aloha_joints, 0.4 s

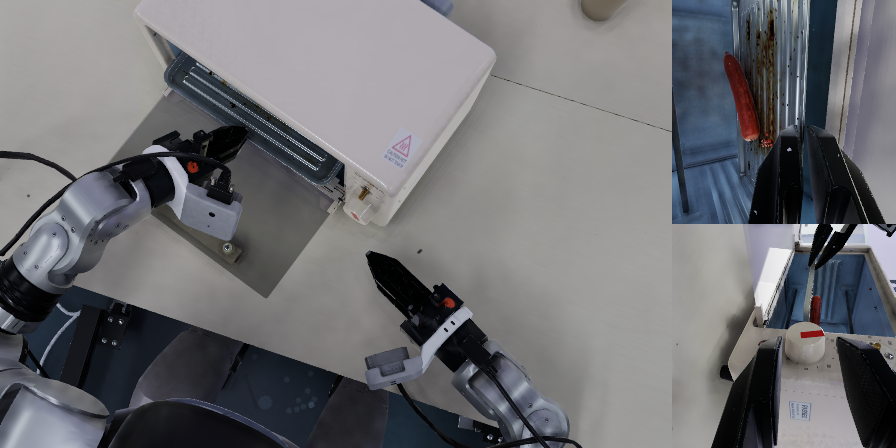R joints -6 -37 0 -13 -48 -57 15, 237 -50 88, 42 89 -16, 7 14 99, 30. L joints -7 46 -2 -28 36 0 -44, 316 131 84, 76 -44 -48, -48 12 -87, 6. Camera 127 -47 822, 18 7 -98, 35 -94 0
[-0.127, 0.802, -0.032, -0.483, 0.628, -0.004, -0.774, 0.07, -0.103, -0.643, -0.006, -0.227, -0.832, -0.988, 0.259, 0.36]

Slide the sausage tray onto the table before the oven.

[0.296, 0.860, 0.253, -0.723, 0.500, -0.110, -0.759, 0.00, -0.170, -0.492, 0.110, -0.256, -0.959, -0.908, 0.307, 0.35]
